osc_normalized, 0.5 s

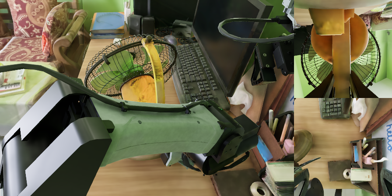R 277 -271 305, 45 2 -89, 1 -100 -2, 98. L 319 -46 177, 87 43 -24, -43 90 8, 21. Camera -53 -11 560, 74 -1 -67, -2 -100 -1

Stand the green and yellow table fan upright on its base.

[0.000, 0.000, 0.000, 0.000, 0.000, 0.000, -1.00, -0.249, 0.103, -0.194, -0.102, -0.041, -0.190, 1.00]
